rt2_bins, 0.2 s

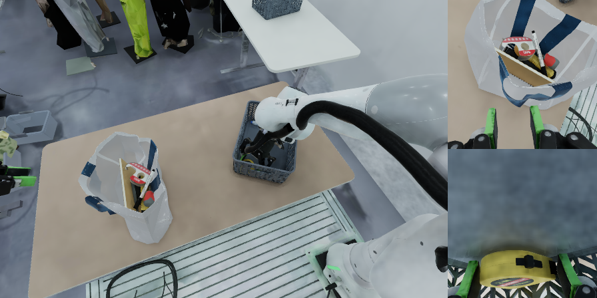R 441 -195 15, -22 49 -85, -91 -42 0, 70. L 467 381 339, 17 -57 -81, -85 -51 17, 33. Camera 133 20 774, 48 -17 -86, -35 -94 -1

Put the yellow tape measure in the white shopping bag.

0 131 121 151 128 128 128 162 128 128 128 128 128 128 154
